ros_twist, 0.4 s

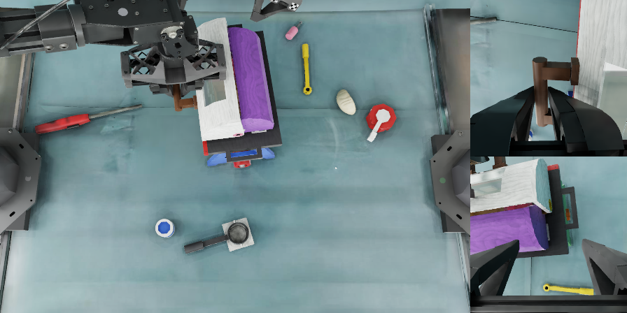R 253 -29 223, -21 49 -85, 97 2 -23, 60. L 131 101 151, 1 7 -100, 14 -99 -7, 10. Camera -155 2 783, 26 0 -97, 1 -100 0

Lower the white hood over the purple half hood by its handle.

right_twist: {linear: {x: 0.000, y: 0.000, z: 0.000}, angular: {x: 0.00, y: 0.00, z: 0.00}}
right_gripper: {position: 0.060}
left_twist: {linear: {x: 0.002, y: -0.014, z: -0.012}, angular: {x: -0.02, y: -0.01, z: 0.00}}
left_gripper: {position: 0.000}
